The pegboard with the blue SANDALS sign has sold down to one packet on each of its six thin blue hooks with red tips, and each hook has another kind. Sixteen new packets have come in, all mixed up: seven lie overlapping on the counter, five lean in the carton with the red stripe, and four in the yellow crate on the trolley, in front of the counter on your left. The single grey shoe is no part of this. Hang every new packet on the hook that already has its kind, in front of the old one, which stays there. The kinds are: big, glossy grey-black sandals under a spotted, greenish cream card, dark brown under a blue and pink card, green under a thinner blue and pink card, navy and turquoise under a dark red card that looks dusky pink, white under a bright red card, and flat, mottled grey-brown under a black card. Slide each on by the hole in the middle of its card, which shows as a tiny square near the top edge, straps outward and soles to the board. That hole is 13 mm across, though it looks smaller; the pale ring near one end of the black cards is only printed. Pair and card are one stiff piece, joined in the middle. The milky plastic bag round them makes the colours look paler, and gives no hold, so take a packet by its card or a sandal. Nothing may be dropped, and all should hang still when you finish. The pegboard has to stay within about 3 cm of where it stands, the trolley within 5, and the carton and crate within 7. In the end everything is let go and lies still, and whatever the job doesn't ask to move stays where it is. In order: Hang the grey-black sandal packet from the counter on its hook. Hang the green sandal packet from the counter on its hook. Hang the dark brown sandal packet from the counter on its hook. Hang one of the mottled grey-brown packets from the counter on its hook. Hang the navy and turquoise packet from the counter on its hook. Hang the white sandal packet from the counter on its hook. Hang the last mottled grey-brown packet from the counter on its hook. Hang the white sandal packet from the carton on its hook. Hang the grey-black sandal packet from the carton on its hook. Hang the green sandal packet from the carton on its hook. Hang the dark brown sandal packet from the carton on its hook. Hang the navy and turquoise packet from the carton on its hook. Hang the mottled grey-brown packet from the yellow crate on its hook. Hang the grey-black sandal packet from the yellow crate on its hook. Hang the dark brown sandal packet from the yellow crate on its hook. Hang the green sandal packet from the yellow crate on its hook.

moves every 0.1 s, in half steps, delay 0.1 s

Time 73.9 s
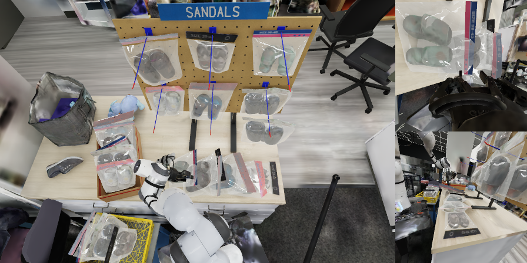C561 R468825355564577506577436503056e489719265

R535544500499502490500
R542552502498502488500
R542552508501500489500
R537546512502498491500
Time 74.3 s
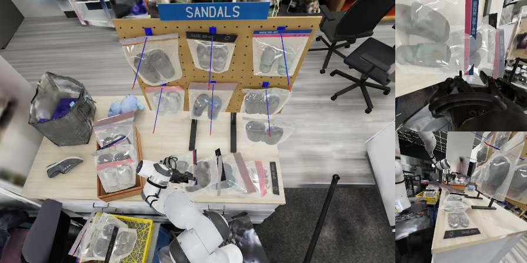C561 R472830353566575502575434503056e488720267

R527534513503496495500
R523528514506494498500
R521524515506494498500
R521524515506494500500
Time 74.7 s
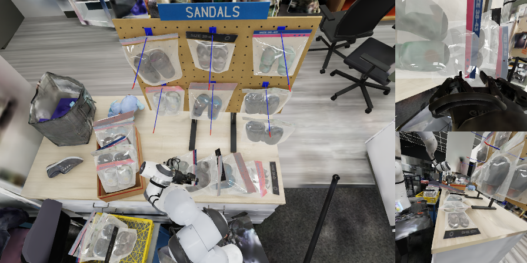C561 R475834353568573501573432503056e487721269

R521524515504496501500
R519522513504496501500
R521524515504496501500
R525526513504496499500
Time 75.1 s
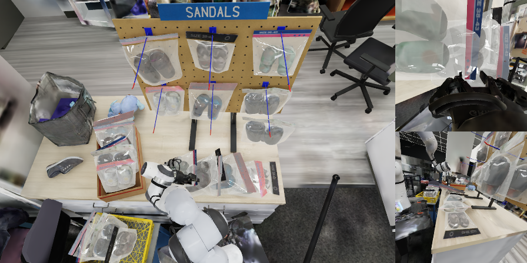C561 R477835353568573502573432503056e487721270

R523526514504496499460
R523524514504496499460
R523522514504496499460
R525520513504496499460
